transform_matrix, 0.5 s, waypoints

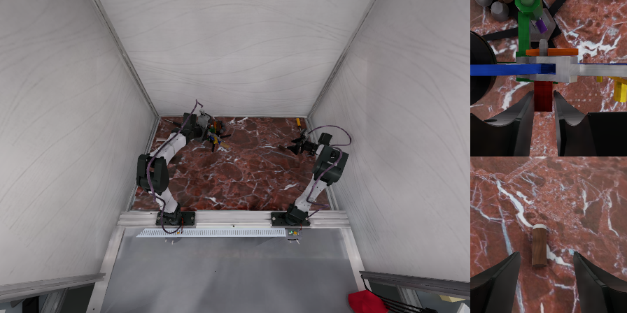R 443 -366 82, 60 75 -27, 79 -61 8, 54. L 441 176 151, 62 -37 -69, -53 -85 -3, 16. Camera -178 4 964, 51 -1 -86, 0 -100 1
right matrix: 0.106 0.790 0.604 0.443 0.257 -0.609 0.751 -0.366 0.961 0.075 -0.268 0.082; gripper: 0.054
left matrix: 0.574 -0.530 0.624 0.441 -0.383 -0.847 -0.367 0.176 0.723 -0.028 -0.690 0.151; gripper: 0.016

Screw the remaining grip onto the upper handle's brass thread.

right matrix: 0.146 0.804 0.577 0.440 0.211 -0.595 0.776 -0.357 0.967 0.008 -0.256 0.068
left matrix: 0.574 -0.530 0.624 0.441 -0.383 -0.848 -0.367 0.176 0.723 -0.028 -0.690 0.151; gripper: 0.000
